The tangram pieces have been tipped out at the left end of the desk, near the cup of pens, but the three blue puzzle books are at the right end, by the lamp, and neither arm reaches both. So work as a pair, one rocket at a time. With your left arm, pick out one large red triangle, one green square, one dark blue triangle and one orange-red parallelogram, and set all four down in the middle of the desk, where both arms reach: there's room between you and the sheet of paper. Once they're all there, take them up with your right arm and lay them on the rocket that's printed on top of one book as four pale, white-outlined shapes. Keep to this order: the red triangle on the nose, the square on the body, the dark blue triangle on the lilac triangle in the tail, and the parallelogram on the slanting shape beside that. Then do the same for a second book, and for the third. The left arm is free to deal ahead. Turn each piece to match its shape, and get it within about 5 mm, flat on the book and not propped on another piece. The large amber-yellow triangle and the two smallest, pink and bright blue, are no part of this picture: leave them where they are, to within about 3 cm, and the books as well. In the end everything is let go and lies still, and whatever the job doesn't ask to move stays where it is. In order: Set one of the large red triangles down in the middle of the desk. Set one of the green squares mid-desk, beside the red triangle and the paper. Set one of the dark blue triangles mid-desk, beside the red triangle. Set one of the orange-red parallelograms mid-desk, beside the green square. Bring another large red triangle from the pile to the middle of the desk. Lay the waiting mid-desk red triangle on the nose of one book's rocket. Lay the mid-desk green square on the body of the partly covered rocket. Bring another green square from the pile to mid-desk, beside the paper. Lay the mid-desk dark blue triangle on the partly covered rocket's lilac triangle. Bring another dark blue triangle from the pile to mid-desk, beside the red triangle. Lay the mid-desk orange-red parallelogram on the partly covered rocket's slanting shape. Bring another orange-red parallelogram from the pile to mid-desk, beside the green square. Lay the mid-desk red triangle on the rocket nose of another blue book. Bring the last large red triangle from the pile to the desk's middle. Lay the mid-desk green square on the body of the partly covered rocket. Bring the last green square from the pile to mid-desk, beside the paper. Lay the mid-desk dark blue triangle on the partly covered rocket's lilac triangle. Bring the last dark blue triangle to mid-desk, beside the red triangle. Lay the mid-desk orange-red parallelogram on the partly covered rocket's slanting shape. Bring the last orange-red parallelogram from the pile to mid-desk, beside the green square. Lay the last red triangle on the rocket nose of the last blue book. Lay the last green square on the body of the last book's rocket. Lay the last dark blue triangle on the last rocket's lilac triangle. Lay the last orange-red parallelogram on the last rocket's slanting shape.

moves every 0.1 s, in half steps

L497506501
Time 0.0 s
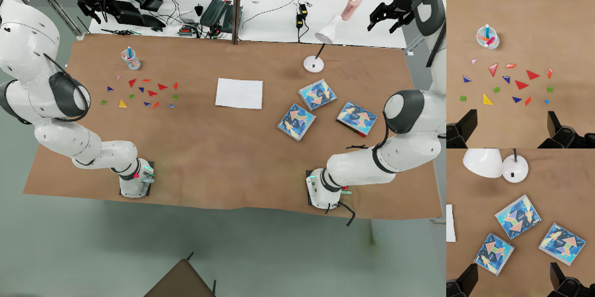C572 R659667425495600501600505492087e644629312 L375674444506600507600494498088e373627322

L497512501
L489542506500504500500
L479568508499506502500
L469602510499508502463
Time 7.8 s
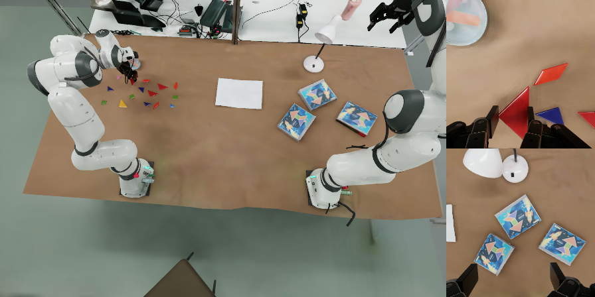C572 R659667425495600501600505492087e644629312 L353783452500600499592500460040e365647357

L613490455500516500490
L627498448500518500490
L627496448502520501490
L627494448502518501490
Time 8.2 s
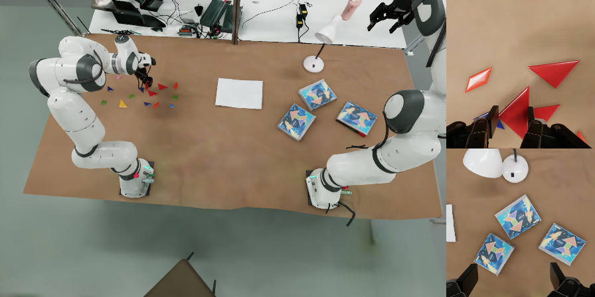C572 R659667425495600501600505492087e644629312 L380783442500600499585500447040e373641352

L625496448500518500490
L625498448500520500490
L626496450500518500490
L625494449502518501490
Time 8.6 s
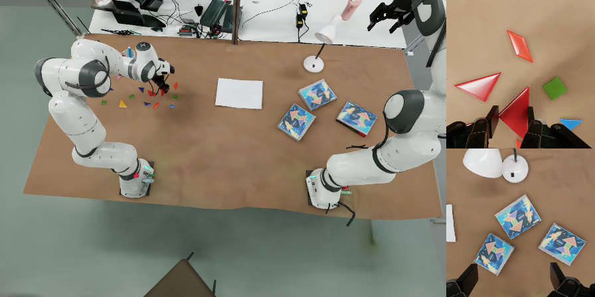C572 R659667425495600501600505492087e644629312 L407783431500600499576499435040e380639347

L625494449502520501490
L625496449502518501490
L626498450500518500490
L626496452500518500490
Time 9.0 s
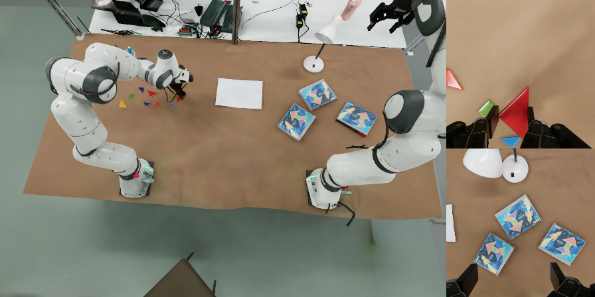C572 R659667425495600501600505492087e644629312 L434782420500600500566500424040e388638345

L626498452499518502490
L627498453499520502490
L629498454499520502490
L627498455500518500490
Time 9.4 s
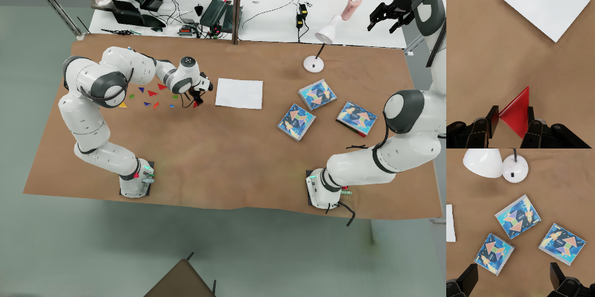C572 R659667425495600501600505492087e644629312 L462782409500600499553500415040e397641345

L625498454500518500490
L627498453500518500490
L627500455501518503490
L628504456501518503490
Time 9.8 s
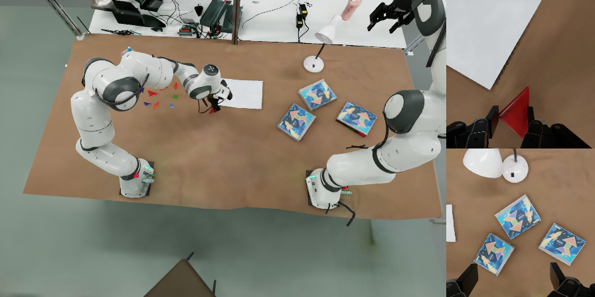C572 R659667425495600501600505492087e644629312 L488783398500600500540500408040e407647347

L628508456499520502490
L626514457499518502490
L622516459500518500490
L600518465502514501490
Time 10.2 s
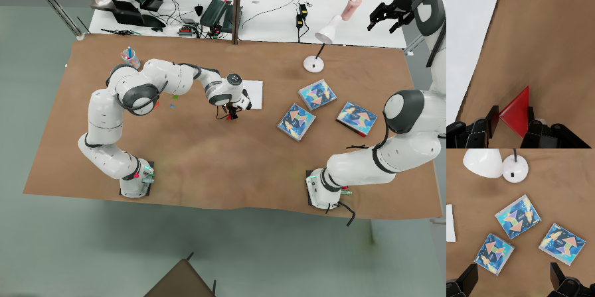C572 R659667425495600501600505492087e644629312 L514787388500600499527499404040e420657349

L578516474502510501490
L542514491501506503490
L522512499
L505512503
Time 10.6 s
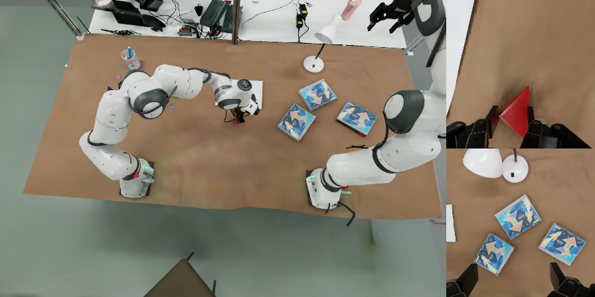C572 R659667425495600501600505492087e644629312 L522790385499600500523500403040e426663349

L503510503
L502510501
L502508501
L504502502
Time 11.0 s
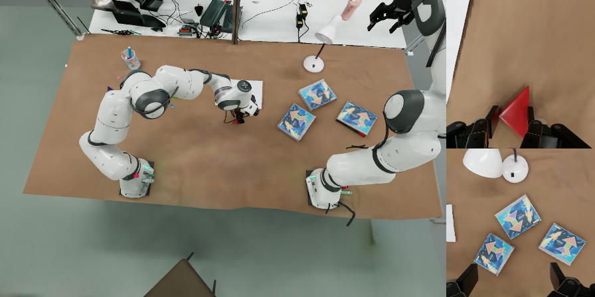C572 R659667425495600501600505492087e644629312 L522793385499600499522500403040e427664350

L504500502
L503498503500500500514
L501498503500500500511
L501496503500500500511
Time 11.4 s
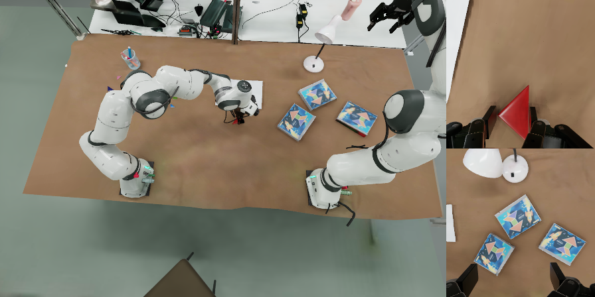C572 R659667425495600501600505492087e644629312 L522793385499600500523500403048e427665350

L502496501500500500505
hold
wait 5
L500490500
L500478500
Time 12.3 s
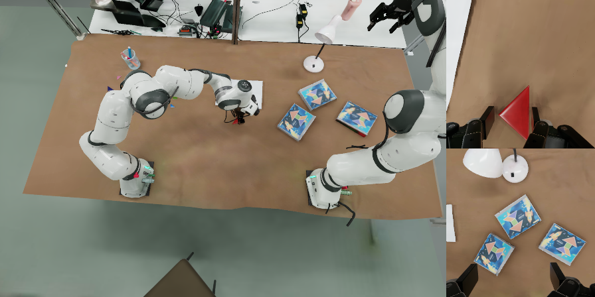C572 R659667425495600501600505492087e644629312 L523792385499600500522500403051e426664349

L496462500
L488456501
L464462512500502500488
L442472522500504500488
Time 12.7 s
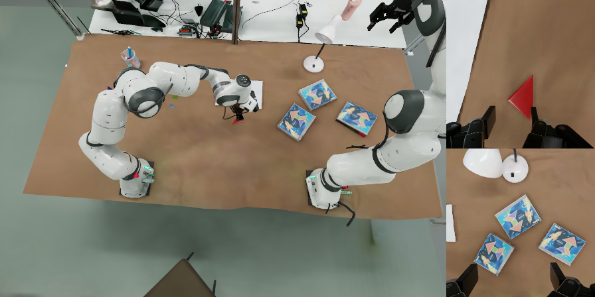C572 R659667425495600501600505492087e644629312 L518783387498600500521501402043e422658348

L410488533499508497491
L394498539499508497500
L379504543499508497500
L381500542499510497500
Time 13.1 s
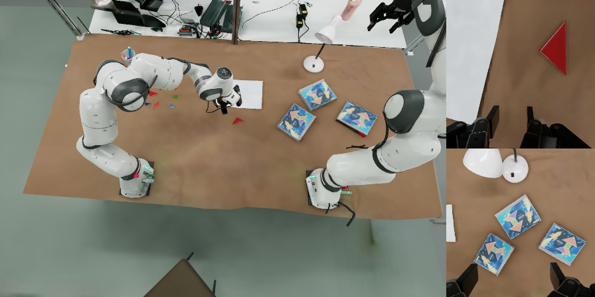C572 R659667425495600501600505492087e644629312 L496782397499600500515500401039e410649349

L383498543499510497500
L381500544498510499500
L383500543498510499500
L385500544501508498500
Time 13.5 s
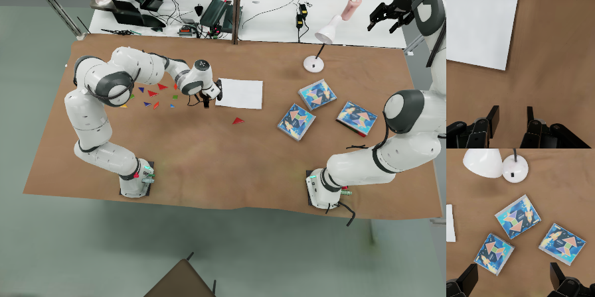C572 R659667425495600501600505492087e644629312 L470782407499600500508500400039e398643349

L385498544501508498500
L381500542501510498500
L382504547499510497500
L382506547499508497500
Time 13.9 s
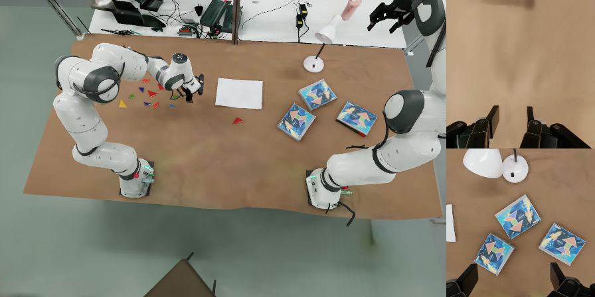C572 R659667425495600501600505492087e644629312 L445783417499600500501500400039e388640348

L387512545500508500500
L391512545500510500500
L412514534501508498500
L429516531501506498500
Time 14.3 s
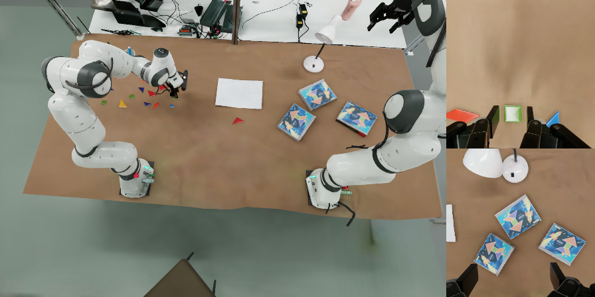C572 R659667425495600501600505492087e644629312 L423785426499600500495500400039e381640349

L465514515
L486510507
L498502504
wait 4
L500512500
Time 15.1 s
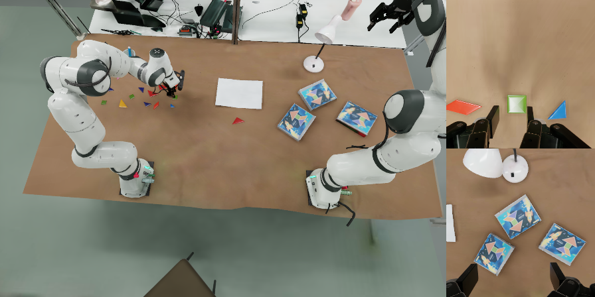C572 R659667425495600501600505492087e644629312 L420787427499600500494500400039e379641351

L501520498
L503526497
L503526497
L503520499
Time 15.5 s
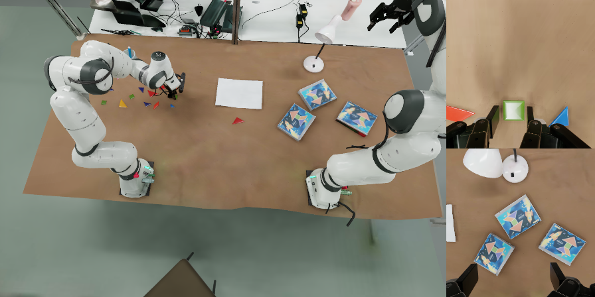C572 R659667425495600501600505492087e644629312 L420792426500600500494500400039e379643354

L500518500
L499510502
L500506500
hold
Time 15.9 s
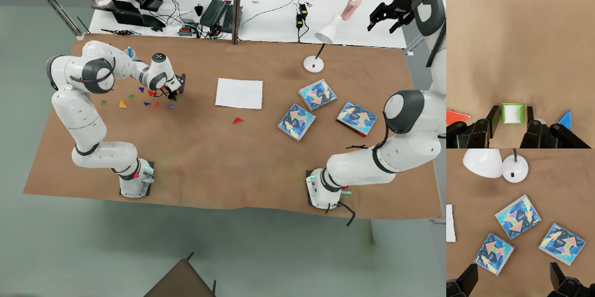C572 R659667425495600501600505492087e644629312 L420794426500600500494500400039e379644355

hold
L500500500500498500461
L500502500500498500461
L500502500500500500465
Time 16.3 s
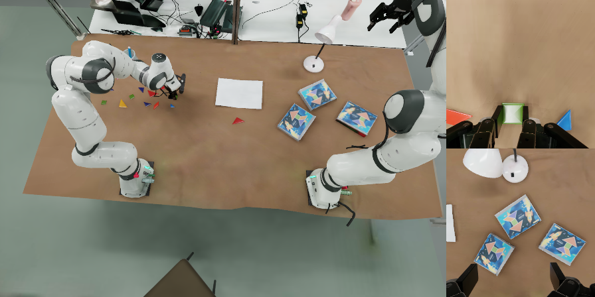C572 R659667425495600501600505492087e644629312 L420793426500600500495500400028e380644355

L500502500500500500472
L500502500500500500472
L500502500500500500472
L500492500
L500482500
L505462498
L509448491
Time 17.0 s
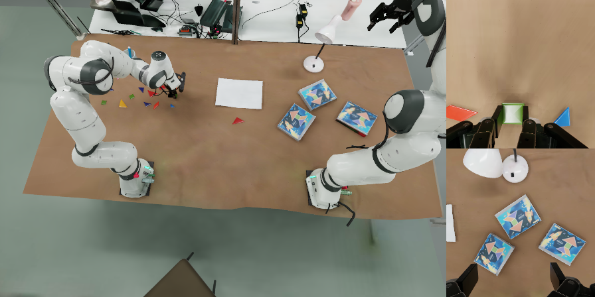C572 R659667425495600501600505492087e644629312 L421789427499600500495500400028e380642352

L532450477498502499490
L553462467498504499490
L589482451498506499490
L606494443500508500490
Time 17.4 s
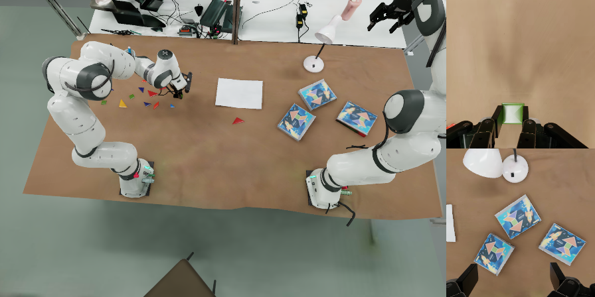C572 R659667425495600501600505492087e644629312 L434783419500600500490500400028e383639347

L617500437500508500490
L615500441500506500490
L616500443499508502490
L618500444499508502490
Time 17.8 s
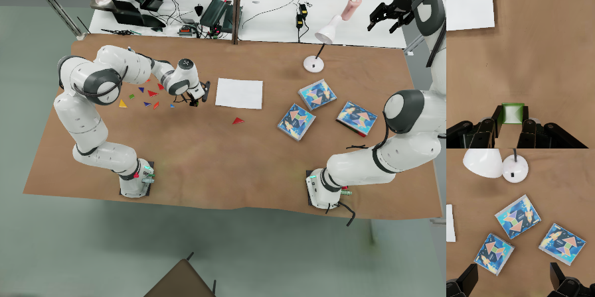C572 R659667425495600501600505492087e644629312 L456783408500600500484500401028e391640346

L619504442499508502490
L616508443500508500490
L614516444500508500490
L613518446502506501490
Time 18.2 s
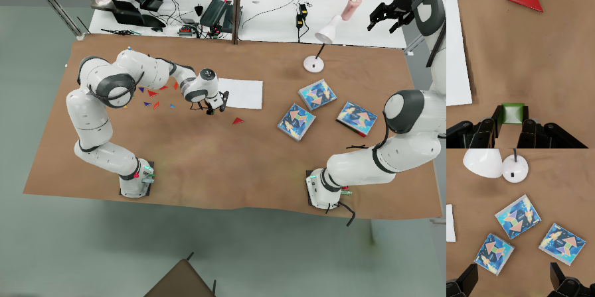C572 R659667425495600501600505492087e644629312 L485785393500600500477500403028e402645349

L590518458501504503490
L571518469501504503490
L536516488
L518516495
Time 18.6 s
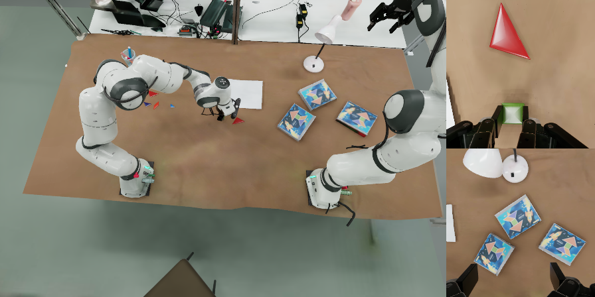C572 R659667425495600501600505492087e644629312 L497789387499600500475500403028e410651350

L504514500
L504512502
L502512501
L500510500
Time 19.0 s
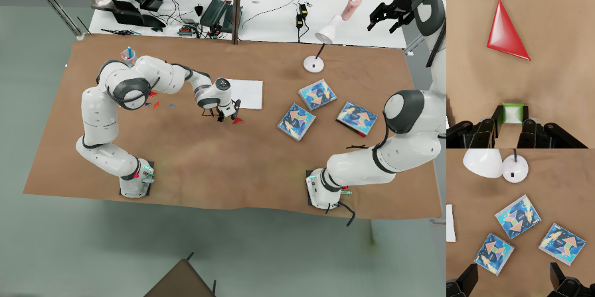C572 R659667425495600501600505492087e644629312 L497792387499600500475500403028e412653352

L502504501
L502502501
L502500501500502500514
L500500500500502500511
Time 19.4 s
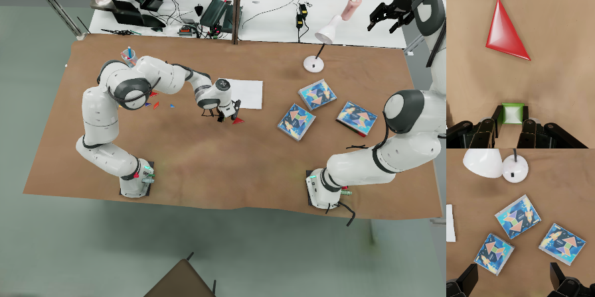C572 R659667425495600501600505492087e644629312 L497793387499600500474500403028e412653352

L502498501500500500511
hold
hold
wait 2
L499490497
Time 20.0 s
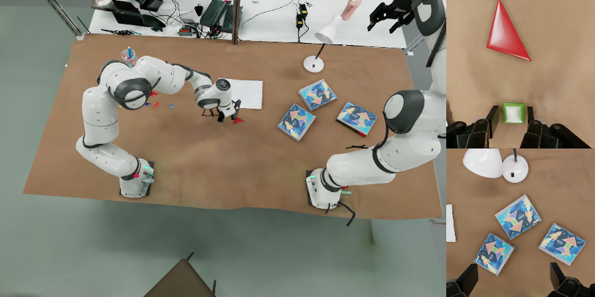C572 R659667425495600501600505492087e644629312 L498793387499600500474500403039e412653352

L498478499
L493462501
L488454503
L461462513498504499500
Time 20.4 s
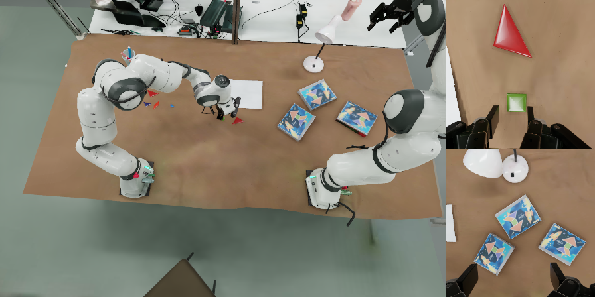C572 R659667425495600501600505492087e644629312 L496785388499600501474500403039e408649349

L440470521498508499500
L404488535498512499500
L390496544499514497500
L377502547499514497500
